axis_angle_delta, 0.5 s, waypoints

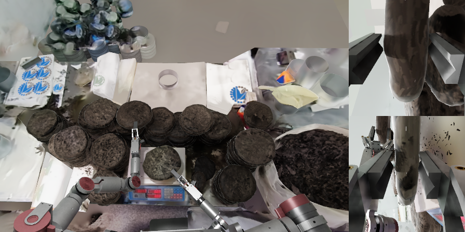R 320 -15 261, 75 63 -21, -16 -14 -98, 28. L 610 198 284, 99 4 -17, -17 0 -99, 50. Camera 13 -15 1502, 47 -1 -88, -5 -100 -1

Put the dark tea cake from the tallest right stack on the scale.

right position: 0.0 0.8 -0.2; rotation: 0.23 0.22 0.95 0.4; gripper: 0.0
left position: 0.5 0.1 0.0; rotation: -0.74 -0.10 -0.67 0.3; gripper: 1.0
